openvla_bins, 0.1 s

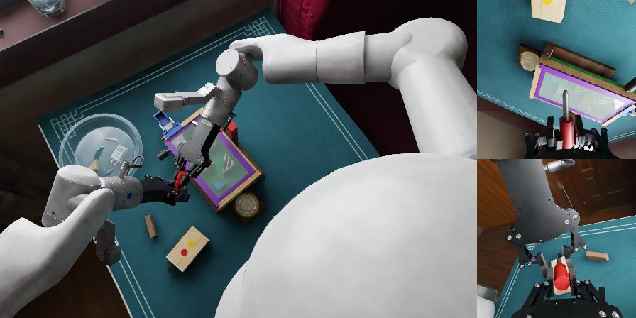R -123 37 719, -48 87 8, -68 -43 60, 19. L -136 64 713, 42 3 90, -82 -41 40, 27. Camera 916, 0 -26 -97

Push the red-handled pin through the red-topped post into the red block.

128 128 128 128 128 128 26 125 127 123 125 130 120 124
